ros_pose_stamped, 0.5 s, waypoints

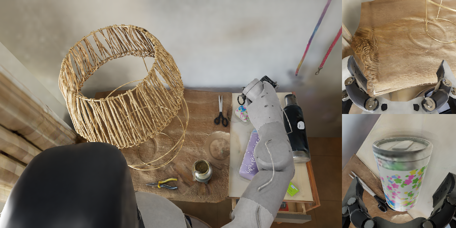R 644 -392 56, 38 -7 -92, -67 -71 -23, 125. L 247 343 140, 93 -25 -28, -25 -97 4, 126. Camera 2 -198 1086, 49 16 -86, 8 -99 -14
right_pose: {position: {x: 0.6439, y: -0.3923, z: 0.0563}, orientation: {x: -0.904, y: 0.380, z: -0.194, w: 0.044}}
right_gripper: {position: 0.1248}
left_pose: {position: {x: 0.2474, y: 0.3431, z: 0.1405}, orientation: {x: 0.795, y: -0.089, z: 0.592, w: 0.093}}
left_gripper: {position: 0.1262}

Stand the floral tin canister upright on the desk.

right_pose: {position: {x: 0.6458, y: -0.3894, z: 0.0323}, orientation: {x: -0.903, y: 0.381, z: -0.193, w: 0.042}}
right_gripper: {position: 0.1256}
